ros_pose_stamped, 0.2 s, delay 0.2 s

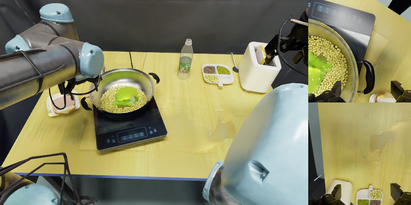R 431 -376 338, 23 2 -97, -6 100 1, 88. L 410 297 181, 0 0 -100, -55 84 0, 87. Camera -110 28 723, 67 1 -74, 2 -100 1
right_pose: {position: {x: 0.4306, y: -0.3765, z: 0.3376}, orientation: {x: -0.029, y: 0.993, z: 0.007, w: 0.118}}
right_gripper: {position: 0.0876}
left_pose: {position: {x: 0.4100, y: 0.2974, z: 0.1811}, orientation: {x: -0.285, y: 0.958, z: 0.001, w: 0.002}}
left_gripper: {position: 0.0871}

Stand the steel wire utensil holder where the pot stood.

right_pose: {position: {x: 0.3989, y: -0.3991, z: 0.3389}, orientation: {x: 0.000, y: 0.991, z: 0.001, w: 0.132}}
left_pose: {position: {x: 0.4100, y: 0.2974, z: 0.1812}, orientation: {x: -0.285, y: 0.958, z: 0.001, w: 0.002}}
left_gripper: {position: 0.0875}
